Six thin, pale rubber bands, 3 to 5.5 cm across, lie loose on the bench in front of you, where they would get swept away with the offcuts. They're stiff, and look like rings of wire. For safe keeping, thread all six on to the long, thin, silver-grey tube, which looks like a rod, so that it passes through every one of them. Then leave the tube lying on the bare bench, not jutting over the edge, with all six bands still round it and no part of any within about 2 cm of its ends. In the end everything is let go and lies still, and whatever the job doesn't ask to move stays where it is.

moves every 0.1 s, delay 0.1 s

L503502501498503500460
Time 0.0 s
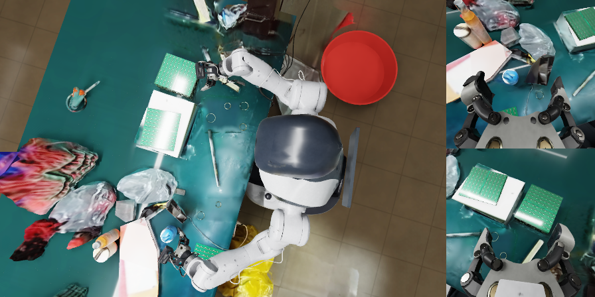C586 R465815362420560492488498599121e582809340 L435812168430557543550497586121e551799167

L506504502496505500460
L510508503493509500460e511488478
L513510504491512500465e514483471
L518514503489514499477
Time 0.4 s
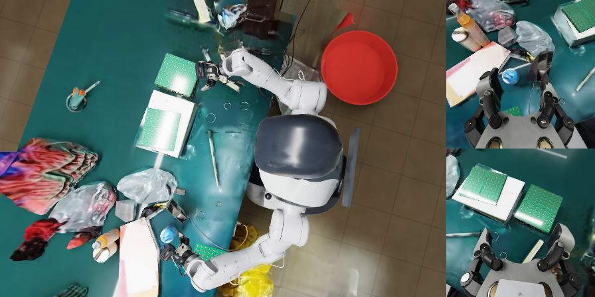C586 R465815362420560492488498599121e582809340 L438813170433559545558504581073e553796163

L518515504488515499489
L517514504488515499500e509481475
L517512505489515500500e512467462
L520515504488516499500
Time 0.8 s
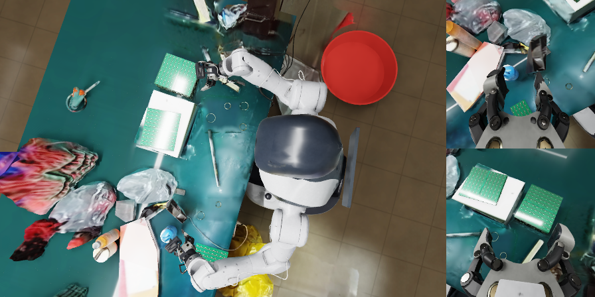C586 R465815362420560492488498599121e582809340 L444817172443566548574515566056e556789153

L521517504487516498500
L519515504487516499500e503462470
L519515505488516499500e500462474
L520516504488516499500
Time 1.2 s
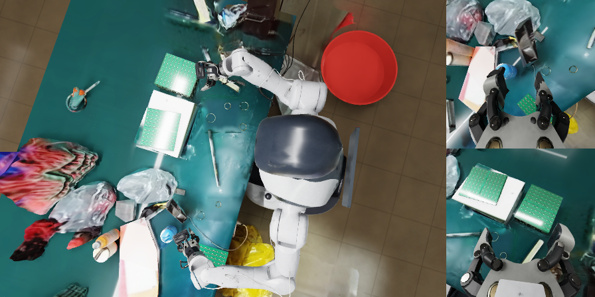C586 R465815362420560492488498599121e582809340 L451822174454575548586525544056e559775141

L520515504488515499500
L519513505488515499500e496473487
L519513505488516500500e494471487
L519514504488516500500
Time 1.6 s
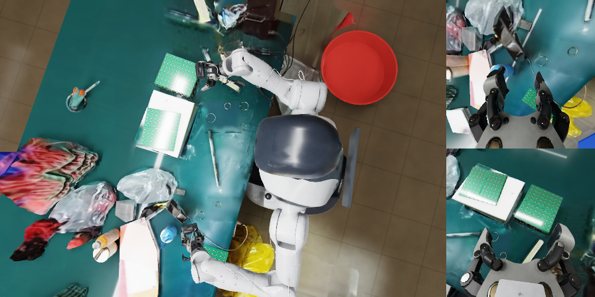C586 R465815362420560492488498599121e582809340 L458827176464582543593530520056e558764135

L520514504489516499500
L519513505489516499500e488470491
L518512505488515499500e485464490
L520514504487516499500
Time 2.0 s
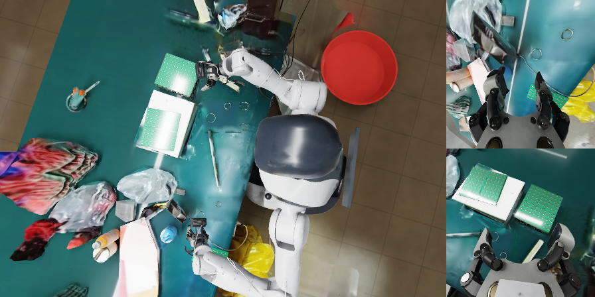C586 R465815362420560492488498599121e582809340 L464832177472589536595532494056e554755131

L519514505489516499500
L517515505489516499500e476466498
L514514505489516500500e479477500
L515515502488516500500
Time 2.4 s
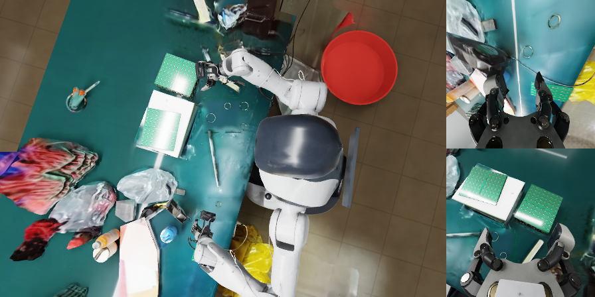C586 R465815362420560492488498599121e582809340 L471838179480594526590528468056e547746130

L511515506489515500500
L508516509490515500500
L505517510491515501500e489516505
L503521508490515501500e479506506
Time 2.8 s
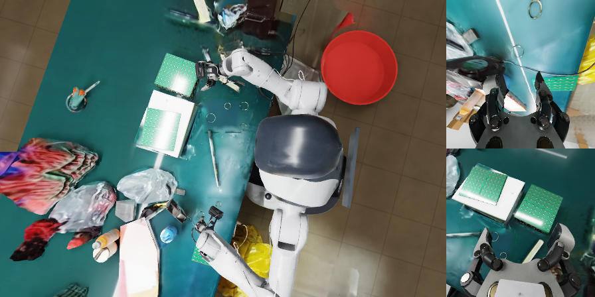C586 R465815362420560492488498599121e582809340 L476845180485598513581520444056e545751131

L500522506489515500500
L493526505489515500500
L488529504489515501500
L492518503493509501500
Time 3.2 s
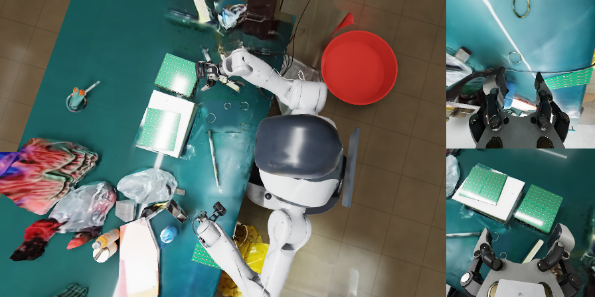C586 R465815362420560492488498599121e582809340 L475855182486599501567510426056e535754134

L491515503496506500500
L488516501496506500500
L489518502496506500500
L491514502497504500500
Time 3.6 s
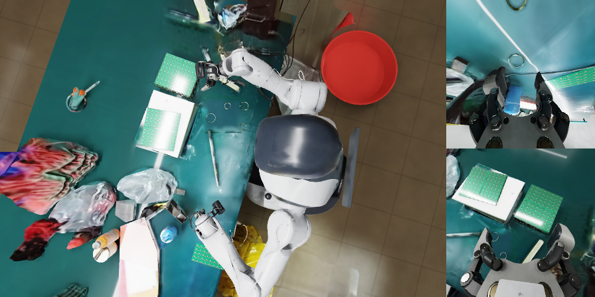C586 R465815362420560492488498599121e582809340 L471862183485599495559505419056e528758138

L493511502497503500500
L496507501e489498505
L497506501499502500500e489496505
L495505500498502500500
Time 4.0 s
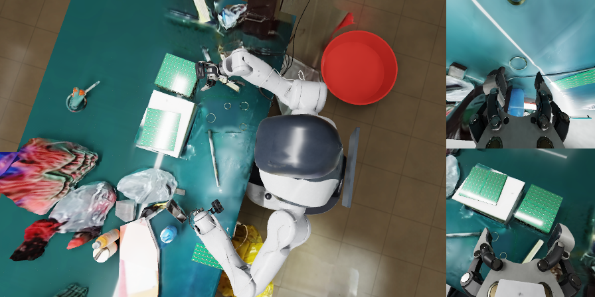C586 R465815362420560492488498599121e582809340 L469866183485599493555502417056e524760141

L495506501498502500500
L496506501499502500500
L496506500499502500500
L496505501
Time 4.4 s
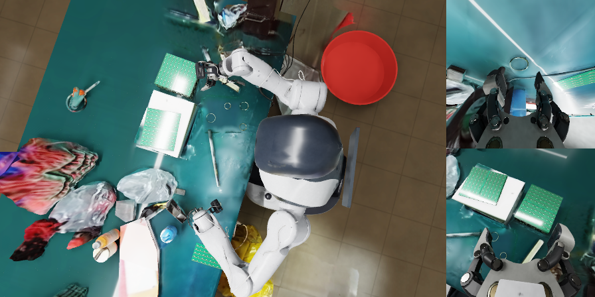C586 R465815362420560492488498599121e582809340 L467869183485598491553500415056e522760143

L498503502e492497504
Le494495502
hold
hold
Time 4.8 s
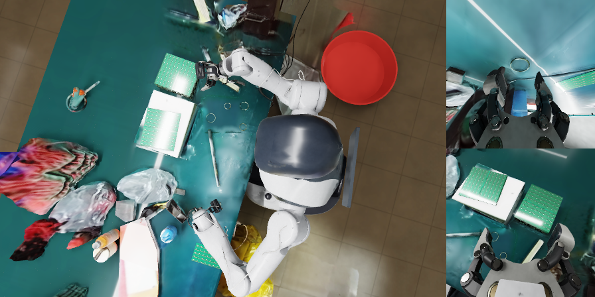C586 R465815362420560492488498599121e582809340 L467869183485598491553500415056e520760144

hold
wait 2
L499506500500501500500
L498510500
L499511500
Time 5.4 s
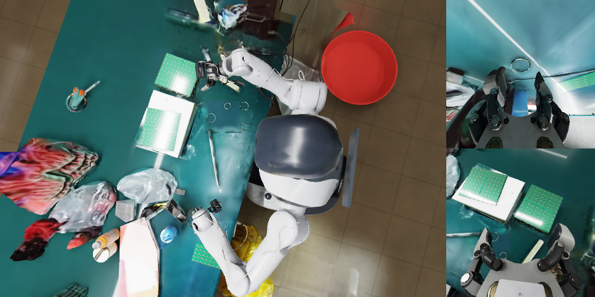C586 R465815362420560492488498599121e582809340 L466871183485598491552500415056e520760144

L501507500
L502506499
L501507499e492497504
L502508500e491497505
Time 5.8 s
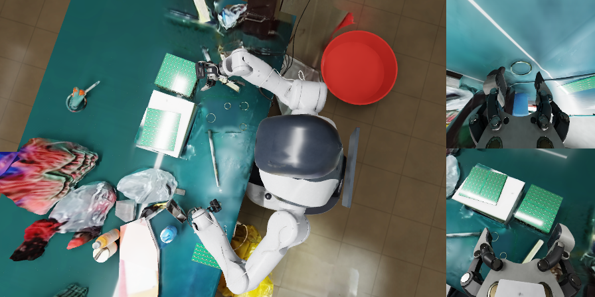C586 R465815362420560492488498599121e582809340 L466874183485598491552500415056e519761146

L500505499
L499504500
L500504500
L500503500499500500495
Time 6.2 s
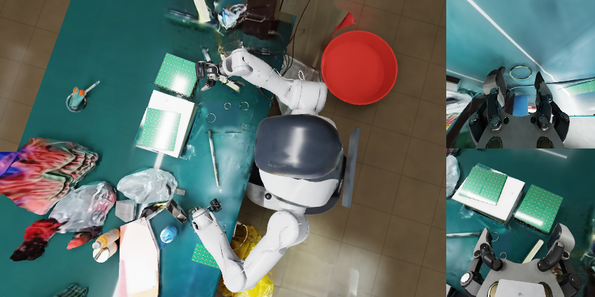C586 R465815362420560492488498599121e582809340 L466876183485598491552500414056e517761147

L501502499499500499495
L502501499500500499495
L502500499500500500495
L502501499500500500495
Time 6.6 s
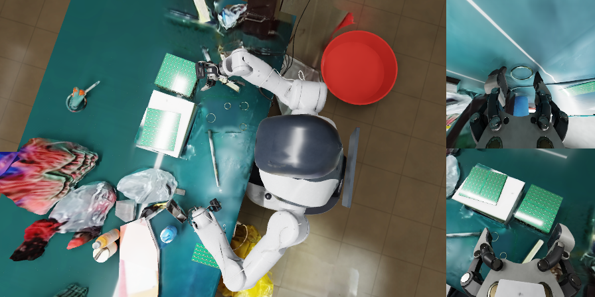C586 R465815362420560492488498599121e582809340 L465876184485598491552500414050e516761147

L502501499500500500495
L502501499500500499495
L502501498500500499495
L501501498500500500495
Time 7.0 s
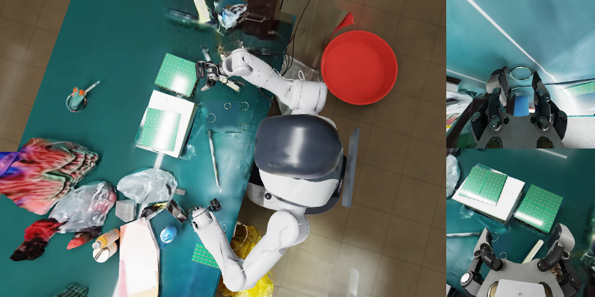C586 R465815362420560492488498599121e582809340 L466876184485598491552500414044e516761147

L501501498499500500495
L501501498499500500495
L502501499500500500495
L501501500500500500508
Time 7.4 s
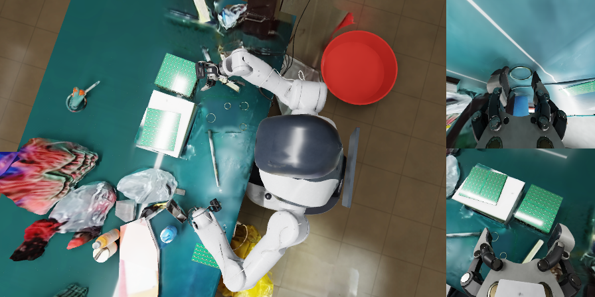C586 R465815362420560492488498599121e582809340 L465876183485598491552500414043e516761147

hold
hold
hold
L504491501
L507481502
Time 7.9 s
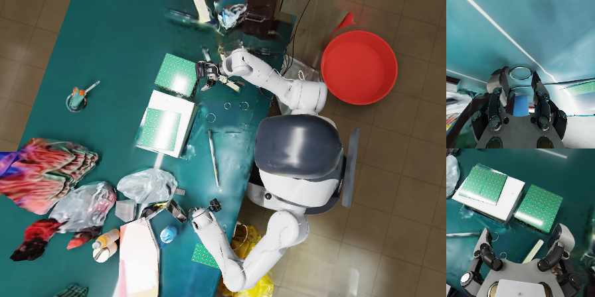C586 R465815362420560492488498599121e582809340 L466876183485598490552500414043e517761147

L511473519501496500500
L513470534501492501500
L516478541502492501500
L514484537501494502500
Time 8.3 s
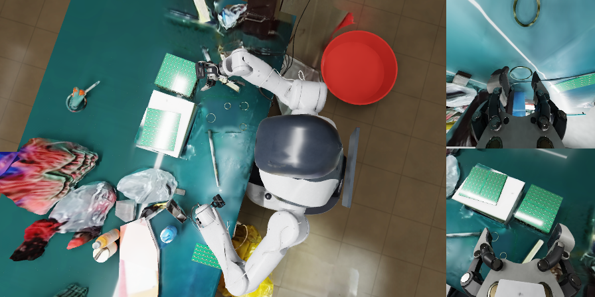C586 R465815362420560492488498599121e582809340 L473867190487599489559498419043e518759145

L513487536501494501500
L508492525501497501500
L507493526501496501500
L511493530501492501500e485503515
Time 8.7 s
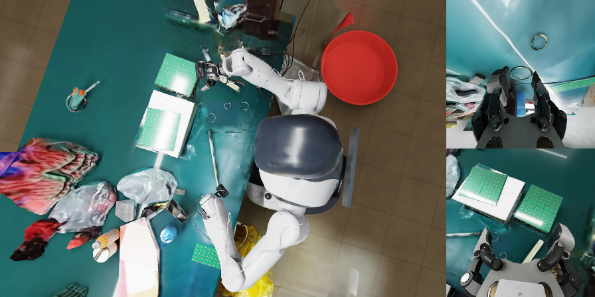C586 R465815362420560492488498599121e582809340 L478864201487598487566498424043e514760148

L515492540502492501500e481503519
L507493524500497501500
L507495525501496501500
L511497529500491501500
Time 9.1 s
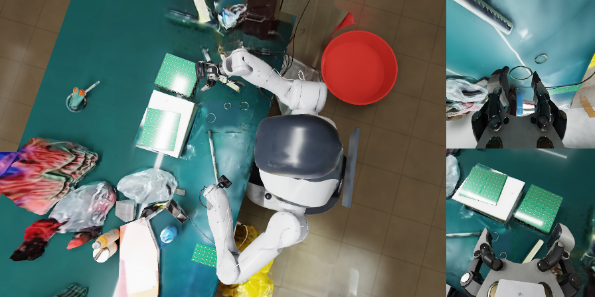C586 R465815362420560492488498599121e582809340 L483862211489598486573499431043e509762154

L516497538501491500500e483508526
L509497526501495500500e486500519
L507497524500495501500
L510498529500491502500
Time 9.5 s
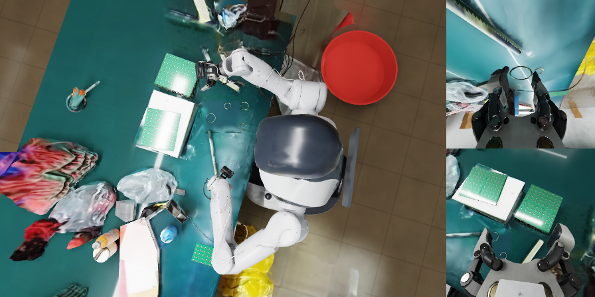C586 R465815362420560492488498599121e582809340 L489862222491598485580498440043e504765162

L516499537501491501500
L509498524501495500500
L509498525501494500500e489500522
L511498530501490501500e487501529
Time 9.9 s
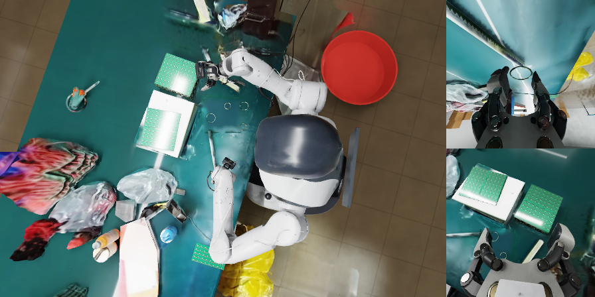C586 R465815362420560492488498599121e582809340 L494862232492598484587499450043e502769170

L514498536501491501500
L508498523500495501500
L509498524500494500500e491499525
L512498530500491500500e490498532
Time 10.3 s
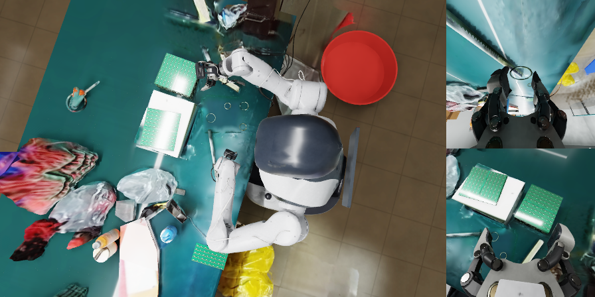C586 R465815362420560492488498599121e582809340 L499862243494598483592499461043e498771180

L513498537501491501500
L508498523501495501500
L510499523501494500500e495497525
L513499529500491501500e495496534
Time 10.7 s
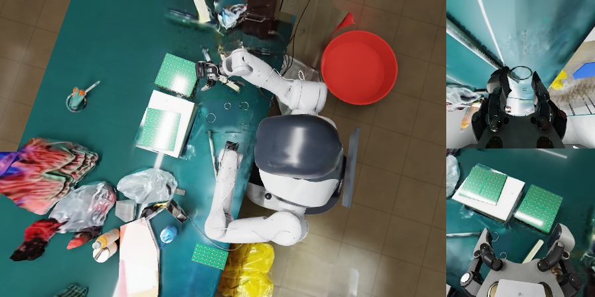C586 R465815362420560492488498599121e582809340 L504863253496598483596499471043e496772191

L514497537500491501500
L509497524500494500500
L510498524501494500500
L513499529501491501500e500495532
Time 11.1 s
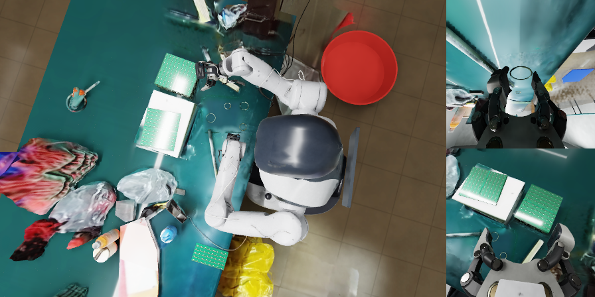C586 R465815362420560492488498599121e582809340 L509863263497598482598499482043e496772203

L518499537501490500500e502493540
L507498524500495501500
L508503523500495501500
L512508528500493501500e509499530
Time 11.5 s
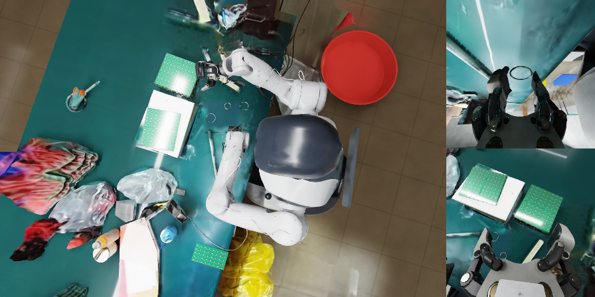C586 R465815362420560492488498599121e582809340 L514863274499598482600500494043e497772215

L517509531501493500500e511498534
L508505521501496501500
L504508513
L504513510
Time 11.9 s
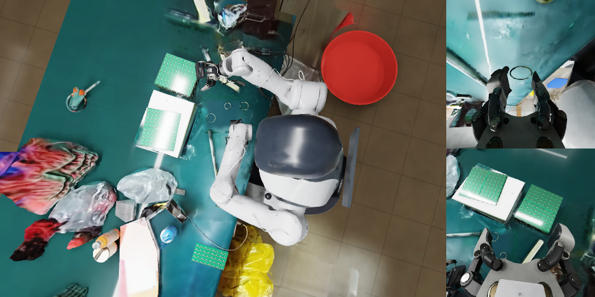C586 R465815362420560492488498599121e582809340 L519867283500598482600500501043e501772224

L505513510e508501514
L504510509e506498513
L501507507
L500504505
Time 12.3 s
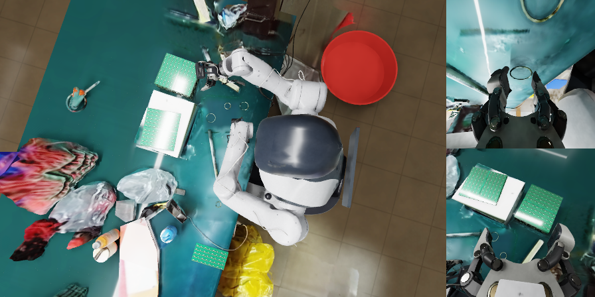C586 R465815362420560492488498599121e582809340 L520872286500598482600500502043e504774229

L502504504
L501505504
L501506503
L500506502
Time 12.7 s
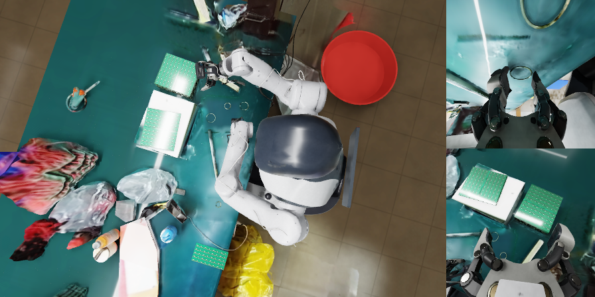C586 R465815362420560492488498599121e582809340 L521875286500598482600500502043e505775230

L501505503
L500502503500500500514
L500501503501500500513
L499501502501500500510
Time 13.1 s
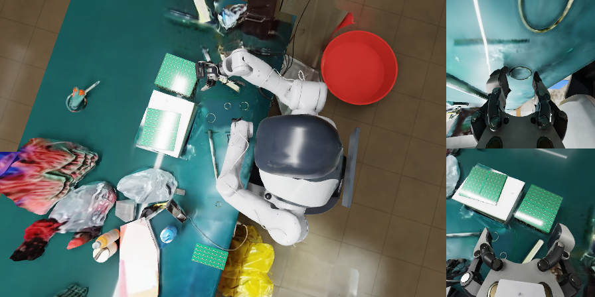C586 R465815362420560492488498599121e582809340 L521876287501598482600500501050e506775231

L500500500
hold
hold
hold
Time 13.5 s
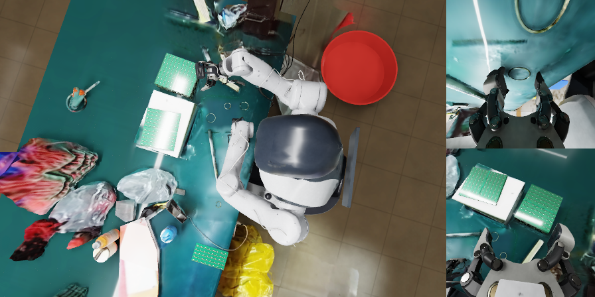C586 R465815362420560492488498599121e582809340 L522876287501598482600500501056e506775230

hold
L499488498
L498475496
L493472488501500500495
L489477478503499500495
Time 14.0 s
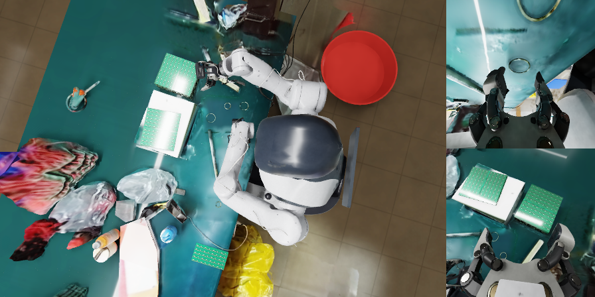C586 R465815362420560492488498599121e582809340 L521871285500598482600500501056e502773227

L488480471503498500495
L488483471503499500495e478479468
L487487471504499500495e481478468
L485489467503498501495
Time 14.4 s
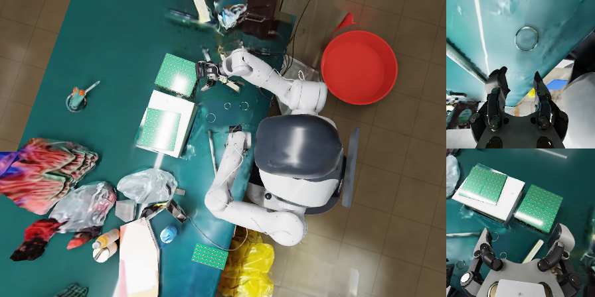C586 R465815362420560492488498599121e582809340 L517864273501599486600499504049e494767215

L491492478502499501495
L492495479503499500495
L489496473504499500500
L485497465503498501500
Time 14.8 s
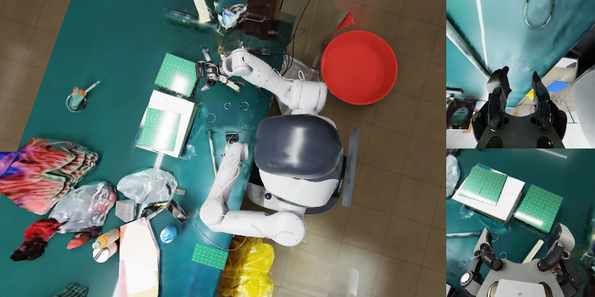C586 R465815362420560492488498599121e582809340 L513862263501600491600500506043e491762203

L491497478
L492498478503499500500
L489498473505499500500
L486499464504497501500
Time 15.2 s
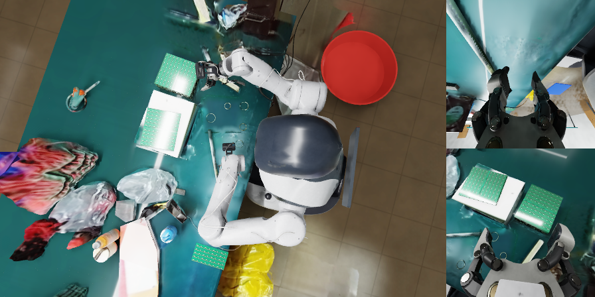C586 R465815362420560492488498599121e582809340 L509861252501600495600500508042e490758189

L491499477
L492499478502499500500
L489499474504499500500
L486500465504497501500e516492457
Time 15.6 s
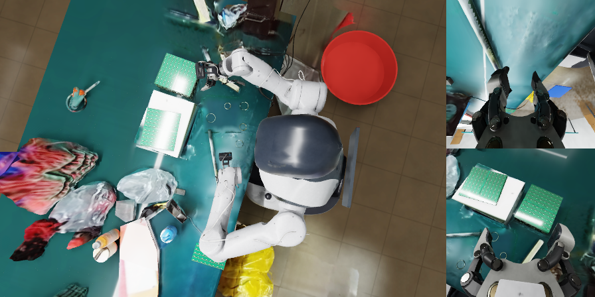C586 R465815362420560492488498599121e582809340 L506861240500600500600500510042e493755176

L491499477e513496470
L493499478502498500500
L489498474504499500500
L486499465504498500500
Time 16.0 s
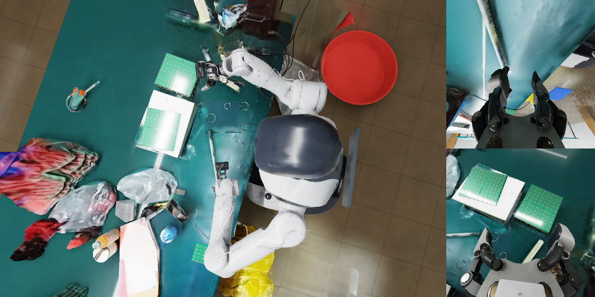C586 R465815362420560492488498599121e582809340 L502861229500600504599500512042e498752163

L490499477502498501500
L490500478502498501500
L488501474504498501500e522495474
L485503464503497501500e527494470
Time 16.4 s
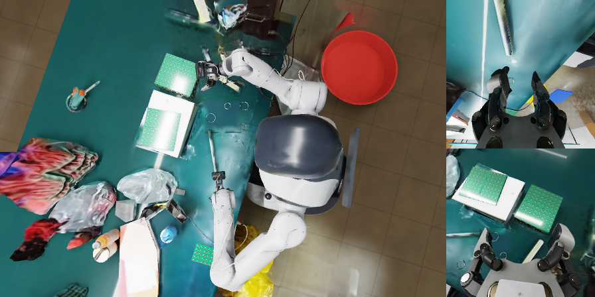C586 R465815362420560492488498599121e582809340 L498862218499600509599500514042e505748153

L490502477502498500500
L491507481502498500500
L491511482
L492513478
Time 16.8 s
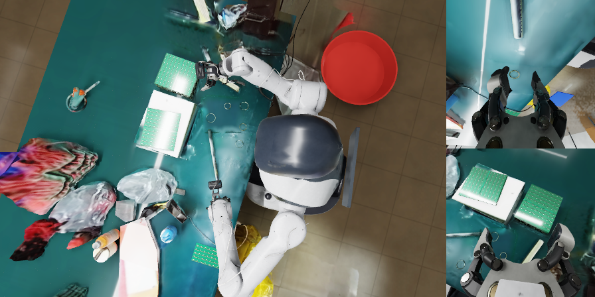C586 R465815362420560492488498599121e582809340 L494864209499599512599499517042e512746146

L494510485501500501500
L495508488
L497508490
L497507494
